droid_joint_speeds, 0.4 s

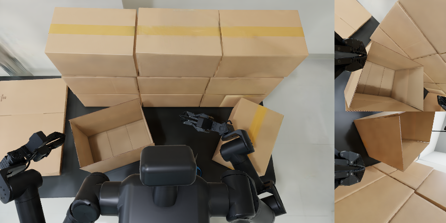R joints 12 -35 8 -133 7 24 50, 393 -84 308, 43 74 -52, 90 -29 34, 0. L joints 44 28 66 -137 5 28 -81, 264 454 387, 57 -35 -74, -71 -66 -24, 0. Camera -10 5 1444, 35 -2 -94, 0 -100 2

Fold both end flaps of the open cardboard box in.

[-0.22, -0.02, 0.23, 0.13, 0.09, -0.12, 0.08, 1.00, 0.04, 0.04, -0.06, 0.08, -0.06, -0.16, 0.00, 1.00]
